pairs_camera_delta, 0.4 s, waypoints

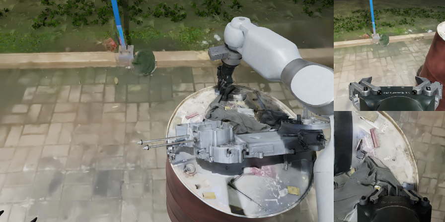R 228 -86 992, -3 56 83, -19 -82 54, 19. L -413 290 648, 16 -30 94, 98 14 -12, 102. Camera 834, 0 -58 -81

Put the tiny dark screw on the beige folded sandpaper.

R: position x=-50 y=+11 z=+12 rotation rx=-1.1 ry=-0.2 rz=+0.1 grip=+1
